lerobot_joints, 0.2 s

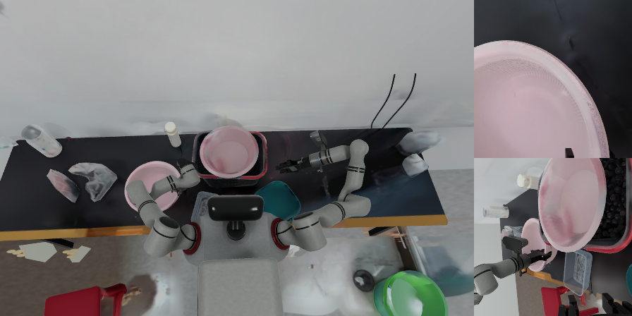R joints 27 75 -65 -72 -71 -114 201, 297 -205 356, 3 83 -56, -2 -56 -83, 35. L joints -42 -89 132 96 137 100 -224, 306 295 94, 11 35 -93, -27 -89 -36, 37. Camera -191 9 1435, 45 -2 -89, -4 -100 0
{"right_j1.pos": 27.4, "right_j2.pos": 74.5, "right_j3.pos": -64.8, "right_j4.pos": -71.6, "right_j5.pos": -70.8, "right_j6.pos": -114.3, "right_j7.pos": 200.9, "right_grip.pos": 55, "left_j1.pos": -42.1, "left_j2.pos": -89.4, "left_j3.pos": 132.4, "left_j4.pos": 96.0, "left_j5.pos": 137.3, "left_j6.pos": 100.2, "left_j7.pos": -224.4, "left_grip.pos": 60}

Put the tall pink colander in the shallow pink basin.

{"right_j1.pos": 27.4, "right_j2.pos": 74.5, "right_j3.pos": -64.8, "right_j4.pos": -71.6, "right_j5.pos": -70.8, "right_j6.pos": -114.3, "right_j7.pos": 200.9, "right_grip.pos": 56, "left_j1.pos": -42.4, "left_j2.pos": -89.7, "left_j3.pos": 132.7, "left_j4.pos": 95.8, "left_j5.pos": 137.5, "left_j6.pos": 100.5, "left_j7.pos": -224.7, "left_grip.pos": 0}
